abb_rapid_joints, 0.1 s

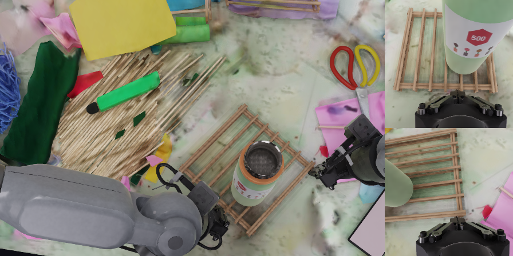R joints 35 34 -118 95 87 -19 -10, 415 -261 12, 13 31 -94, 70 -70 -13, 0. L joints -3 -68 85 -103 -104 20 -50, 333 -79 14, 30 -32 -90, -67 -75 4, 0. Camera 121 -28 1081, 34 1 -94, 3 -100 0
T_ROB_R: MoveAbsJ [34.8,34.4,-117.9,94.9,86.7,-18.9,-9.8], vmax, fine, tool0;
T_ROB_R: g_MoveTo 0.0;
T_ROB_L: MoveAbsJ [-2.6,-68.0,85.1,-103.0,-104.2,19.7,-49.6], vmax, fine, tool0;
T_ROB_L: g_MoveTo 0.0;

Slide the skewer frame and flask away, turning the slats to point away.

T_ROB_R: MoveAbsJ [34.0,38.8,-117.0,88.0,84.7,-18.1,-16.4], vmax, fine, tool0;
T_ROB_L: MoveAbsJ [-1.7,-70.1,83.8,-100.9,-105.4,18.5,-51.9], vmax, fine, tool0;
T_ROB_L: g_MoveTo 0.3;
